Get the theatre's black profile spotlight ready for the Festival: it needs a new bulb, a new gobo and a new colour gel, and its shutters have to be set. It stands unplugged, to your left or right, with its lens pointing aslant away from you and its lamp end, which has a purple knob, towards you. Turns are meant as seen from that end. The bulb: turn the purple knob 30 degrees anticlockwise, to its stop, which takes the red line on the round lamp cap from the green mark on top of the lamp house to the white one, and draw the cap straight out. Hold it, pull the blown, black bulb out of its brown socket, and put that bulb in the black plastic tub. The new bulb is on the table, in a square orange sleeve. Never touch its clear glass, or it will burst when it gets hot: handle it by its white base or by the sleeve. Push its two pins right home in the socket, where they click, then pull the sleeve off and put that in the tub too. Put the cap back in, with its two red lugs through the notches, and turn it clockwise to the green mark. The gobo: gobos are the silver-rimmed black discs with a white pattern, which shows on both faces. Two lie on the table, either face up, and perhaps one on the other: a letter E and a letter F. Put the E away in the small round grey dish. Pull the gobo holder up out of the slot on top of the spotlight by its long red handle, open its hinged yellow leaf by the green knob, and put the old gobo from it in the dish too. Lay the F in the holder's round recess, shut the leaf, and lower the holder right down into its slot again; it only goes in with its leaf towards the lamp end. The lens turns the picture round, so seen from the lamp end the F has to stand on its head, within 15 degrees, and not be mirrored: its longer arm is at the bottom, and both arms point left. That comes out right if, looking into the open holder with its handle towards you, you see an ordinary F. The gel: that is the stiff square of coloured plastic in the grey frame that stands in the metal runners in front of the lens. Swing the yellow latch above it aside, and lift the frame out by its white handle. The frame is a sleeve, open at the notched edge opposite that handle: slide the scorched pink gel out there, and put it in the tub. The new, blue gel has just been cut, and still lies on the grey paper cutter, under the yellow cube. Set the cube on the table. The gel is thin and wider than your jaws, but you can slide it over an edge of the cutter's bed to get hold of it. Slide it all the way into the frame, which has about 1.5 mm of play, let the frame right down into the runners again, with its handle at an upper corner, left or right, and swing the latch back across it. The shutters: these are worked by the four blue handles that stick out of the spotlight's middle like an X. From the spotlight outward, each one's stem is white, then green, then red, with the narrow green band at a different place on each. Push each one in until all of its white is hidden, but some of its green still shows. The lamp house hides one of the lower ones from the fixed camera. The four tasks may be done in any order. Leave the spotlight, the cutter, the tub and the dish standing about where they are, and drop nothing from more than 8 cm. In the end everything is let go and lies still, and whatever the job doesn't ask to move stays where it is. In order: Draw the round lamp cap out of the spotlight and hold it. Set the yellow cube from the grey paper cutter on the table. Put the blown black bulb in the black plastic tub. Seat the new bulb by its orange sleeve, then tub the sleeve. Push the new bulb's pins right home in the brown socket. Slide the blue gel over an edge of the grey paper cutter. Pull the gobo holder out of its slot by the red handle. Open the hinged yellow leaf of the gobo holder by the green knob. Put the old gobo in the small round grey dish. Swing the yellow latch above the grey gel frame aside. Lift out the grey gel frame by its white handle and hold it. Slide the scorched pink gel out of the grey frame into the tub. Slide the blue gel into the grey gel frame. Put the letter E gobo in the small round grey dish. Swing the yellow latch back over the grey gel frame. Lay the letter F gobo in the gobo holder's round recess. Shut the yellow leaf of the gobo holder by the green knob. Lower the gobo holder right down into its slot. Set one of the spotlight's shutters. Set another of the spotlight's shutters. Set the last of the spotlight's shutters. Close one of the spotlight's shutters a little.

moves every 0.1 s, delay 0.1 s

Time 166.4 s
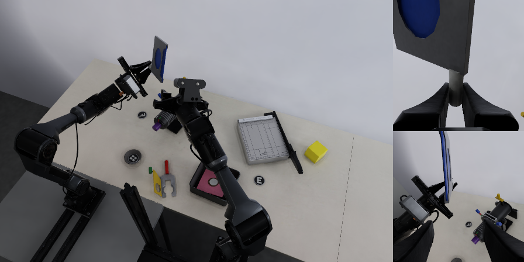C554 R488669409464536586590536523059 L467680456577481560542587474015

R554564492483520503500 L546538530456502483490
R553564492484521503500 L543535528453500480490
R554564491484522503500 L541534526452498478490
R554565491484523503500 L538531524452495477490
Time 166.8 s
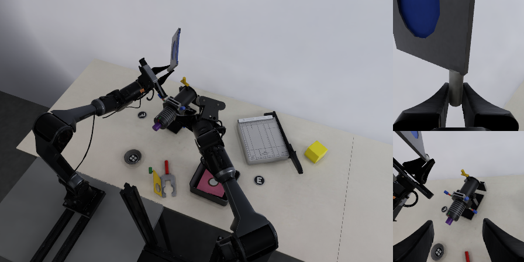C554 R505691405482552583591540495059 L482693465577497564554556437015

R554565491484524503500 L536528522453493476490
R554565490484525502500 L533526519454492475490
R553565490483525502500 L531524517454491475490
R553566490483526502500 L529522516455490475490
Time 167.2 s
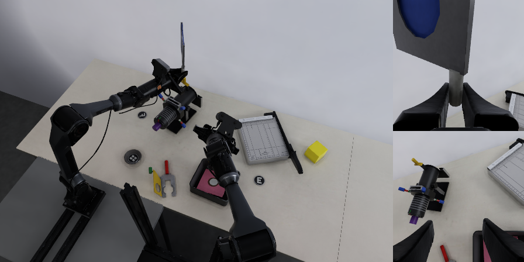C554 R522713401501567575585539464059 L494704472573512567568502426015

R553569490481527502500 L528521515455490474490
R554570490480528501500 L524518512461490477490
R554570489480528501500 L520515509466490479490
R554570488480529501500 L523516510462487477490
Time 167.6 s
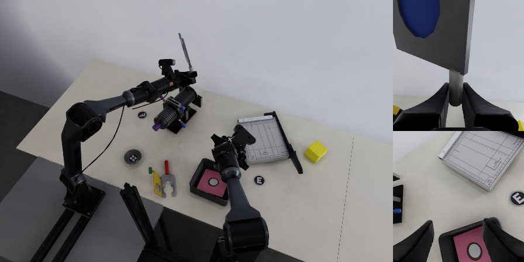C554 R539735398520580556569529434059 L503712477569526567569450448015

R553570487479529501500 L528518512455483471490
R552569488480529501500 L528518512453481469490
R552569487481529501500 L526519511455480471490
R544556490485524501500 L522517509461481475490
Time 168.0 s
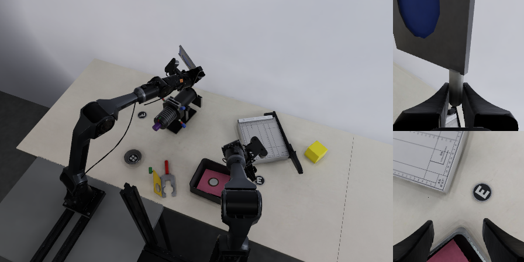C554 R555758394532591527544511411059 L511718482566537566552415495015

R536543494489519501500 L519513508466483478490
R522523498495511500500 L513509504476488486490
R512510501498506500500 L508507501484493493490
R505502502 L504510498489498501490
